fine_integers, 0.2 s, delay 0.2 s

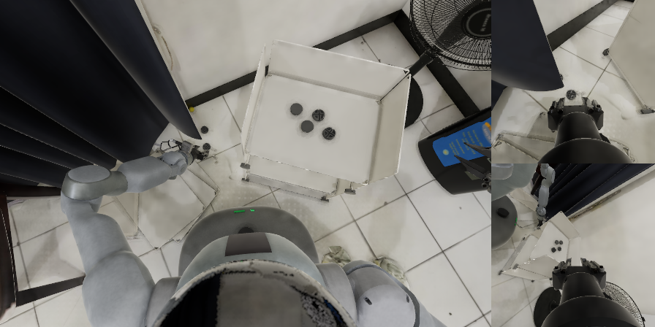R 257 -431 776, 74 51 -45, 56 -9 82, 30. L 514 200 54, 46 -26 -85, -48 -88 1, 53. Camera 136 5 1243, 24 -1 -97, -4 -100 0
25661,-43067,77601,15491,18964,14498,2967,51417,19951,5399,28041,-7199,7892,5309

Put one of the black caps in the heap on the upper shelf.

25647,-43059,77601,15486,18952,14503,2964,52523,20338,3650,28164,-7025,7961,5342
